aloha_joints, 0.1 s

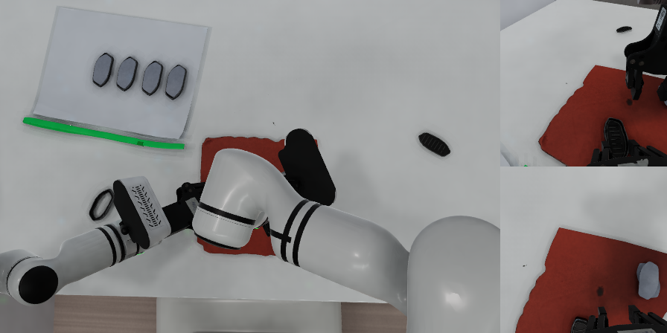R joints 63 96 -150 -81 67 70 138, 287 -106 56, 1 0 -100, -91 -41 -1, 32. L joints -57 -99 10 -81 40 25 59, 297 -21 22, 35 -59 -73, -86 -51 0, 29. Camera 282 -191 843, 9 14 -99, 3 -99 -14
[-0.999, -1.733, 0.172, -1.410, 0.705, 0.441, 1.030, 0.46, 1.102, 1.679, -2.620, -1.422, 1.174, 1.227, 2.414, 0.51]

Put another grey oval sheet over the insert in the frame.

[-0.997, -1.735, 0.174, -1.406, 0.704, 0.439, 1.029, 0.34, 1.044, 1.623, -2.638, -1.541, 1.136, 1.229, 2.486, 0.53]
